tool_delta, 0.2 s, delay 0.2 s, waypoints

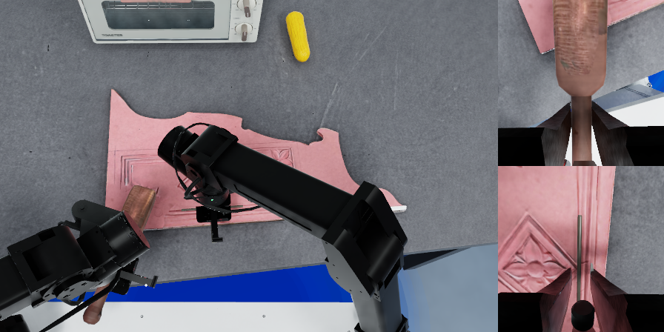R 1 818 249, 2 100 -2, 9 -2 -100, 20. L -161 769 124, 4 98 17, 96 1 -28, 21. Camera 850, 8 92 38, 100 -9 0

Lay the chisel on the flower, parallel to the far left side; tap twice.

R498498506501499500480 L500500500501500500479
